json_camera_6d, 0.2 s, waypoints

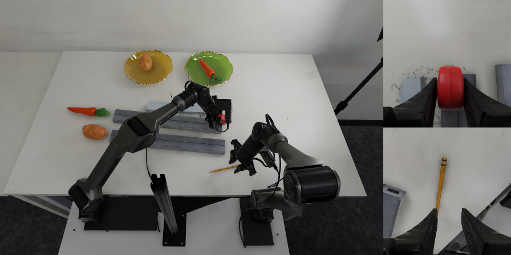R 167 149 886, -28 60 75, 39 78 -48, 34. L 121 -36 1000, 44 40 80, -12 91 -39, 30. Camera 889, 2 -52 -85
{"right": {"position": [0.167, 0.149, 0.886], "rotation": [0.876, -0.158, 0.456, 0.393, 0.782, -0.483], "gripper": 0.034}, "left": {"position": [0.121, -0.036, 1.000], "rotation": [0.891, -0.073, -0.449, -0.123, 0.912, -0.392], "gripper": 0.030}}

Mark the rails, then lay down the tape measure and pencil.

{"right": {"position": [0.162, 0.131, 0.888], "rotation": [0.918, -0.031, 0.394, 0.243, 0.830, -0.502], "gripper": 0.035}, "left": {"position": [0.121, -0.036, 0.999], "rotation": [0.890, -0.075, -0.450, -0.122, 0.911, -0.393], "gripper": 0.000}}
